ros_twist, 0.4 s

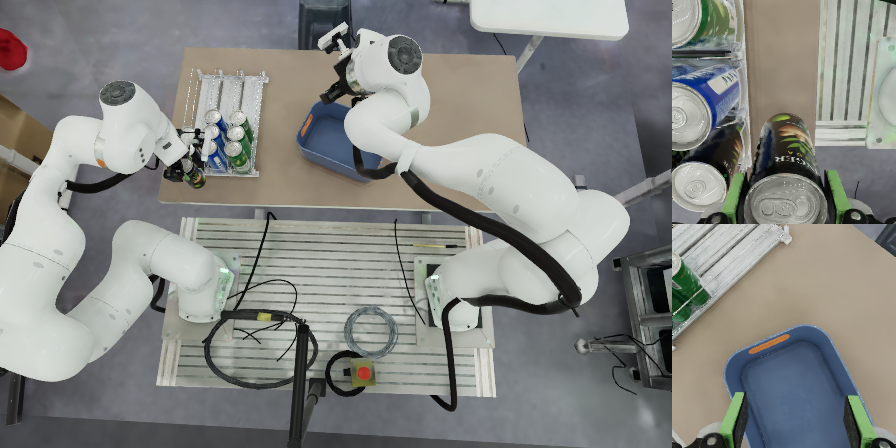R 433 -6 299, 40 38 -84, 69 -73 0, 66. L 256 411 166, 0 -2 -100, -100 -3 0, 53. Camera -194 -26 1155, 29 1 -96, 3 -100 0

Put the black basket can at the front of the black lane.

right_twist: {linear: {x: 0.002, y: -0.001, z: 0.004}, angular: {x: -0.01, y: 0.02, z: -0.02}}
right_gripper: {position: 0.066}
left_twist: {linear: {x: 0.007, y: 0.031, z: -0.010}, angular: {x: 0.03, y: -0.03, z: -0.02}}
left_gripper: {position: 0.013}
